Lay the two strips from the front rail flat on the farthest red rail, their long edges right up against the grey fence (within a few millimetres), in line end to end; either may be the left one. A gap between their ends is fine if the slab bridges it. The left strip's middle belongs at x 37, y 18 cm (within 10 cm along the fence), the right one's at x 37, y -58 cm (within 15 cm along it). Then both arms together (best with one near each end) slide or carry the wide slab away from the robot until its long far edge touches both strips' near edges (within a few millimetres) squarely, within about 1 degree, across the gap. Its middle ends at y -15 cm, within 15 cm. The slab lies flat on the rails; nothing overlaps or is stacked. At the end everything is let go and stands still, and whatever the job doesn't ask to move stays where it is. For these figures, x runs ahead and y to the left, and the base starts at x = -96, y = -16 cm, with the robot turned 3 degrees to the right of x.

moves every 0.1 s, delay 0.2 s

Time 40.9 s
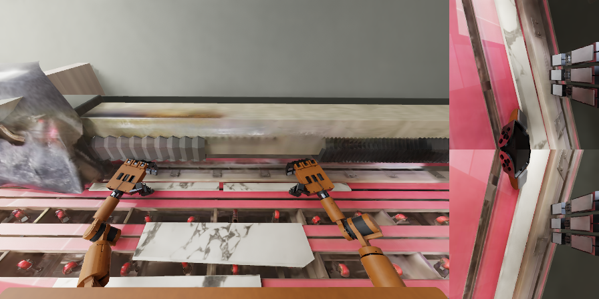C540 R597674377499600509435506424082e617641234 L397674377502600508444495583082e415640249 E500539

hold
R501499501 L500500502
R501499502 L500500503500500501500
R501499502 L500500503
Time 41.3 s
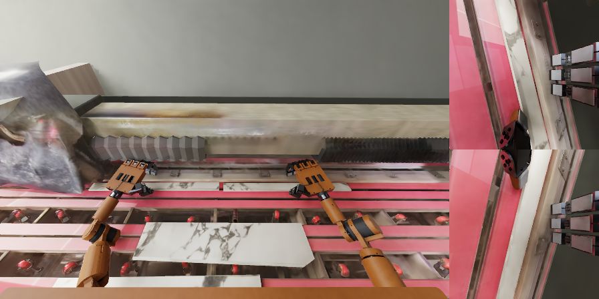C540 R597674375500600509435507424082e617641233 L397674377501600508444494583082e415640249 E500539

R501499503 L500500503
R500499503 L500500503
R501499503 L500500503
R501500502 L500500504
R501499502 L499500504501499501500
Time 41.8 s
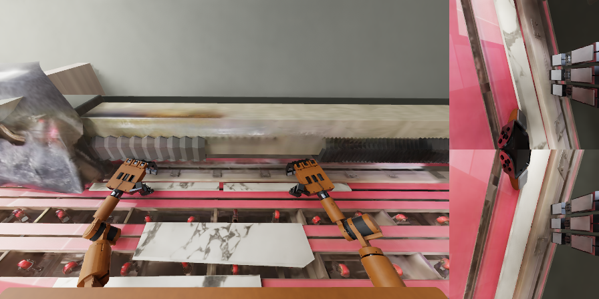C540 R597674376499600509435506424082e617641234 L397674378502600508444495583082e415640250 E500539

R501499503500500501500 L499500503e496501498
R501499503 L499501503e494501498
R501499503 L499501503
R501500502 L500500504
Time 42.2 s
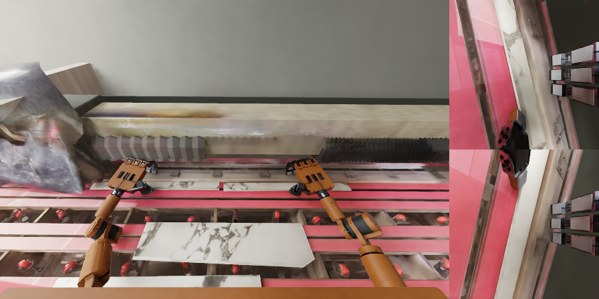C540 R597674377498600509435505424082e617641235 L397674379501600509444493582082e414640250 E500539

R501499502 L500500504
R500500500 L500500500500500500500
R500500500 L500500500
hold
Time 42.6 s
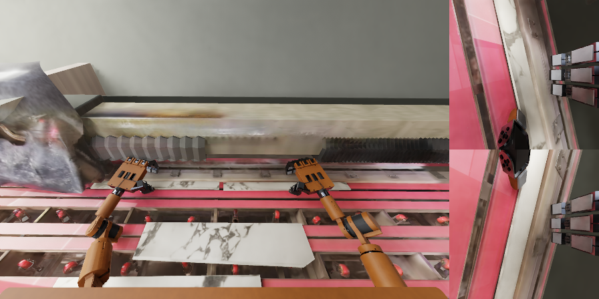C540 R597673378498600509435505424082e618640236 L397674380502600509444494582082e414640251 E500539

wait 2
R501500501 L500500501
R502500501 L500501501500500501500
R502500501 L499501501
R502500502500500499500 L499501502
hold
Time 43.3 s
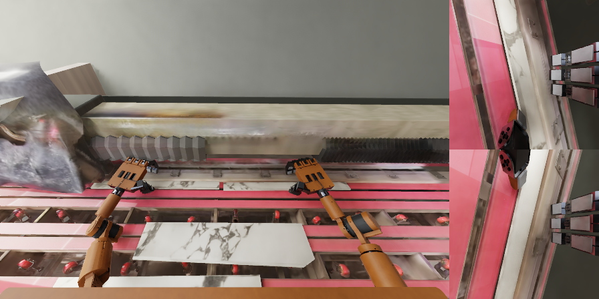C540 R597674378498600509435505424082e618640236 L397674380502600509444494583082e413640251 E500539

hold
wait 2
R500500500501501499500 L499501501500499502500
R500500501 L498501501
L498501501
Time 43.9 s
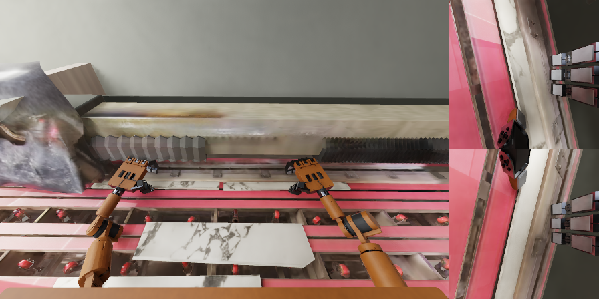C540 R597673379498600509435505424082e618640237 L397674381502600509444494583082e413640252 E500539

R501499501 L498501502
L499501501
hold
L499501500
